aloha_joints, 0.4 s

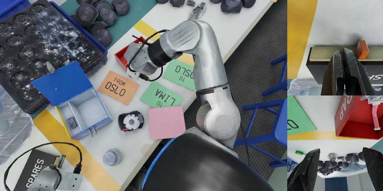R joints -109 -60 128 -12 23 59 54, 280 -294 101, 5 -57 -82, 100 -2 7, 55. L joints -97 70 -120 3 30 -19 -37, 319 228 25, 32 11 -94, -32 95 0, 0. Camera 102 10 690, 18 -25 -95, -82 -57 0
[-1.693, 1.230, -2.094, 0.057, 0.521, -0.330, -0.645, 0.00, -1.910, -1.043, 2.226, -0.211, 0.393, 1.022, 0.936, 0.66]

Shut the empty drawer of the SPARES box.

[-1.731, 1.305, -2.092, -0.085, 0.521, -0.285, -0.710, 0.00, -1.910, -1.043, 2.226, -0.211, 0.393, 1.022, 0.936, 0.68]
